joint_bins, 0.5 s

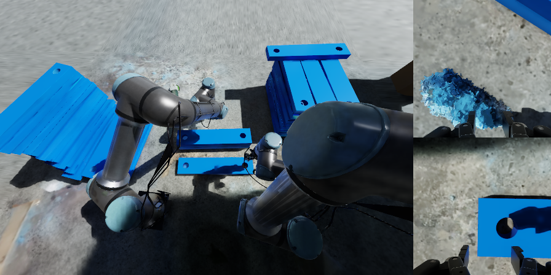R joints 79 -69 151 -171 -90 -17, 328 -233 117, 0 0 -100, -10 99 0, 56. L joints 60 -35 83 -137 -90 -68, 685 68 61, 0 0 -100, -62 78 0, 37. Camera 84 -10 968, 40 9 -91, 10 -99 -5

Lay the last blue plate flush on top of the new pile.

128 128 128 128 128 128 164 125 80 172 132 128 125 164
